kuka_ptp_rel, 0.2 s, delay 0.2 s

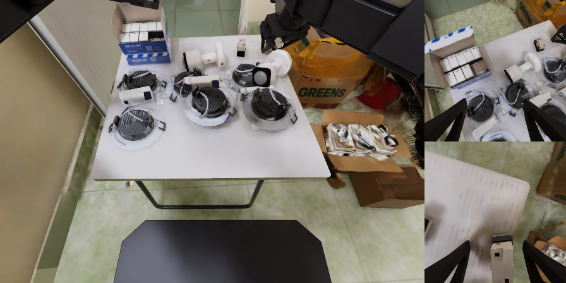R joints -72 24 75 -62 -72 -16 69, 744 -156 14, 31 11 -94, 34 -94 0, 65. L joints 72 -42 -60 116 61 45 -82, 602 160 199, 61 -22 -76, -34 -94 0, 70. Torso joints 260. Base. Camera 217 25 360, 50 0 -87, 0 -100 0

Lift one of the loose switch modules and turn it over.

R: PTP_REL {A1 0.00, A2 0.00, A3 0.00, A4 0.11, A5 0.00, A6 -0.21, A7 0.00}
R: GRIP(22.4)
L: PTP_REL {A1 0.07, A2 -0.01, A3 -0.61, A4 0.00, A5 0.79, A6 0.37, A7 0.76}
L: GRIP(70.2)
